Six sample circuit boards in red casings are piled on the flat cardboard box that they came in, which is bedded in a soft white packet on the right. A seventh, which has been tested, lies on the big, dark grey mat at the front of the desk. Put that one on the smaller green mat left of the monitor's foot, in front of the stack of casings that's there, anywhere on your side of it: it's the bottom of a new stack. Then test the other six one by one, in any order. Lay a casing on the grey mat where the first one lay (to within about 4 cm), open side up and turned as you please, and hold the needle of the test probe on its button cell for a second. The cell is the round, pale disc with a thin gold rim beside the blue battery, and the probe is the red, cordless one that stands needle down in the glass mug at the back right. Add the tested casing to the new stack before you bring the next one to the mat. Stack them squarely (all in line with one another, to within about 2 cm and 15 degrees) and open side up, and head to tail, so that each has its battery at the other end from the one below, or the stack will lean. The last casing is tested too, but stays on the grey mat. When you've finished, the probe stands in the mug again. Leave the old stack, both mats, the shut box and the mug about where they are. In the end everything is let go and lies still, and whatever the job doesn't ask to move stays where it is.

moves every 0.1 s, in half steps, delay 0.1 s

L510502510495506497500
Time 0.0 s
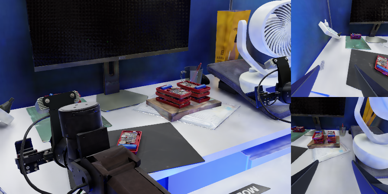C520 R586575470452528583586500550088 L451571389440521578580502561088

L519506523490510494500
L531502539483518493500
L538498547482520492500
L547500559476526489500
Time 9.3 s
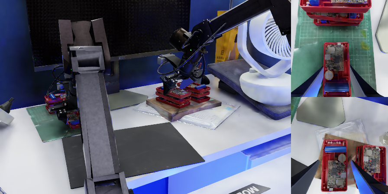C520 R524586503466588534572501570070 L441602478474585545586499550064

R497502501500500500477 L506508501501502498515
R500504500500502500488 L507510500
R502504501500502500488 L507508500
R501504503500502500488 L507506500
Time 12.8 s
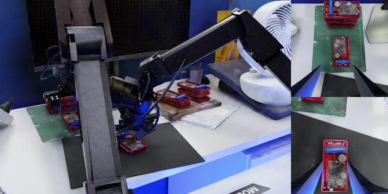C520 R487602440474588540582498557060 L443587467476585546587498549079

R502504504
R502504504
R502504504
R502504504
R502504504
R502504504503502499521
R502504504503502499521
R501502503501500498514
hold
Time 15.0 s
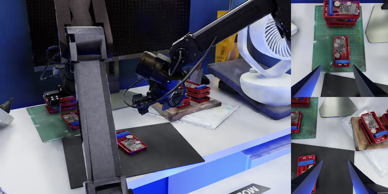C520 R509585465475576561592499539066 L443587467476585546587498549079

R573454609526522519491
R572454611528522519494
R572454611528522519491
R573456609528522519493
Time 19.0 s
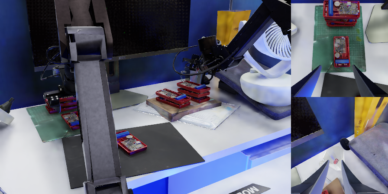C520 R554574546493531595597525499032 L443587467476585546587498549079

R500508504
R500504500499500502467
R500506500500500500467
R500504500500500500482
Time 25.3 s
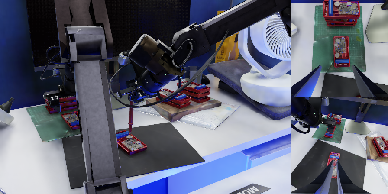C520 R490569442450563560576498565009 L443587467476585546587498549079

R500518496493496496491
R500518496495496497491
R500518496495496497491
R500516496495496497491
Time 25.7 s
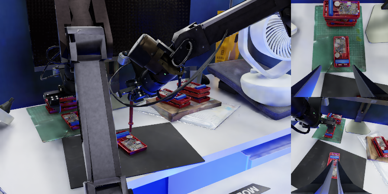C520 R490569442450563560576498565009 L443587467476585546587498549079

R501518494493496496491
R501518494493496496491
R501518494493496496491
R500516496495496497491
R500516496495498497491
R500516496495496497491
R501518494493496496491
R501518494493496496491
R501516494493496496491
R501518494493496496491
R503496495494498494491
R502474497496498495491
R514458512498502496491
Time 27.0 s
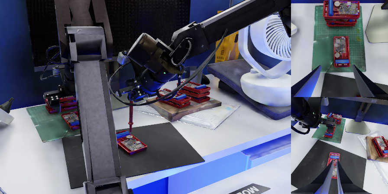C520 R490568443451565559576498565009 L443587467476585546587498549079

R522446529500506500491
R544446567505514503491
R560452597509520505491
R570458612512524503491
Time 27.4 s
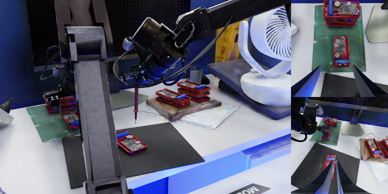C520 R497560453456563564581498559009 L443587467476585546587498549079

R568458611511524504491
R565456607513524505491
R565458607513524505491
R567462608513524505491 L518498489
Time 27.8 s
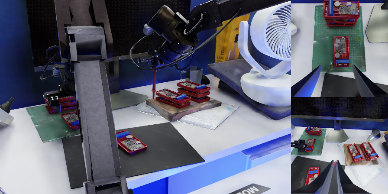C520 R510553475466557575590496544009 L443587467476585546587498549079

R566462610513524505491 L534496478
R565464611513524505491 L555492465501496503500
R565466611513524505491 L572488459
R565472611512524503491 L587488449502494501500
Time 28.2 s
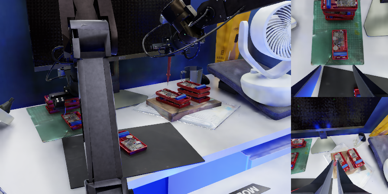C520 R523548496478550584596496527009 L452586460475586545587500549079

R563472610514524504491 L594490441502492501500
R561474611513524505491 L597494436503490502500
R560476613513524505491 L595498435503490502500
R559476610513524505491 L590502439503490502505
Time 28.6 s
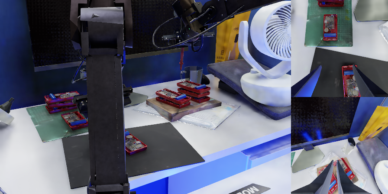C520 R535544518492544590599496510009 L472584447473585544586501551079

R556478606512522503491 L587506441502490501505
R548484590511518504491 L571508449501490503505
R539492576510516503491 L555510456499490502500
R527496557508512502491 L538510466499492502500
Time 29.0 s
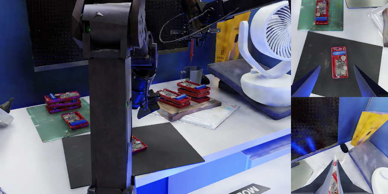C520 R546543536505538592600498495009 L488585438471585545585501553086

R519500543506508501491 L530510471499494502500
R513500530505504503491 L521506480501494503500
R509502524505502503491 L514506483501494503500
R504498514 L506504490
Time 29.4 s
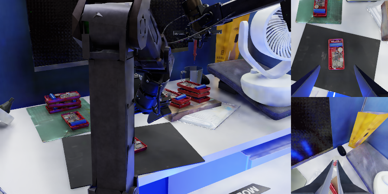C520 R549545542509536593600499491009 L494586434471585545584500555086

R500496507 L499504495
R498496503 L495502497
R498498503 L495502497
R498498503 L495502497
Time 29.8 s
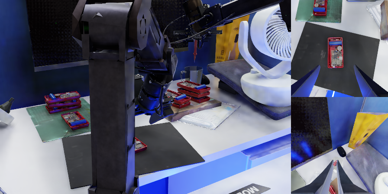C520 R549545542509535593600499491009 L494586433471585545583500555086

R496498502 L495502497
R496496502 L495502497
R496496502 L497502498
R499496502
R499496502
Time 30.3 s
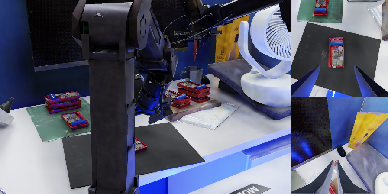C520 R549545543509535593600499491009 L493586433469584544583501556086

R499496502
R496496502
R496496502
R499516506497498501491
R498538511
R498568515495498501491 L491520508
R498586520495498501491 L483538518
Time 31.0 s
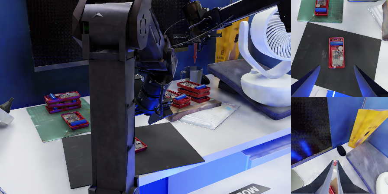C520 R549552544510537592600497491009 L493587433469584544583501556086

R498582520494498503491 L474554529502500501493
R498572520495500504491 L475558536505502499493
R496550514 L480548535505504499495
R497540510 L487536531504504498500
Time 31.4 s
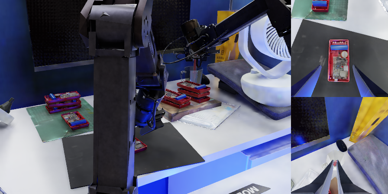C520 R550567546511541591599497490009 L487598437467584543581502558079

R495526504 L495524525504504498500
R495522504 L497520521
R496510502 L501510514
R498502503 L504502509
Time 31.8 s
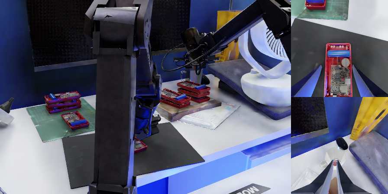C520 R550572547511541591599497490009 L485602440467584544582502557079

R496496502501498503523 L503502506502502497469
R496498502501496503523 L503502506502502497469
R496498502501498503517 L501502503501502498482
R496498502 L499502502500502500489
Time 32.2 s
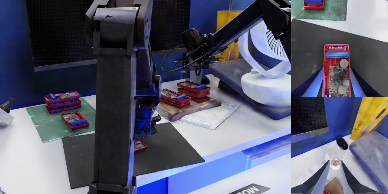C520 R550572547510541591599498490030 L486602441468583545582501557060

R499496502 L501502503500502500488
R499496502 L501502503500502500488
R498498503
R499496502
R499496502
R497486485 L499480502
R496472467 L498456503
R494462450497494501500 L486436520499502497490
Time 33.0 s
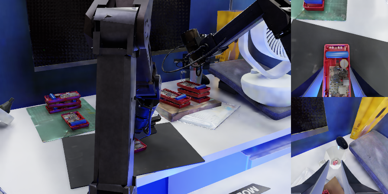C520 R550571544510541591599497490031 L485600441468584544582502556060

R489458438493490500500 L477424540500502496490
R494480439481478496500 L453442570496506495490
R493502443473468494500 L436464590491508495490
R491516444468460491500 L428486597491510495490
